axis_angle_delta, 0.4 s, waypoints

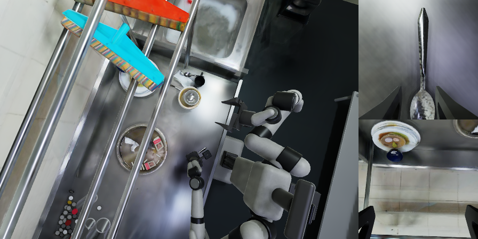R 275 -247 403, 79 -2 -61, 1 100 -3, 89. L 269 -5 25, -15 -28 -95, -75 66 -8, 32. Camera 420 -110 1081, 2 -8 -100, -95 -31 0

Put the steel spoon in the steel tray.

left position: -0.2 -0.1 -0.5; rotation: -0.78 0.10 -0.62 0.5; gripper: 3.2
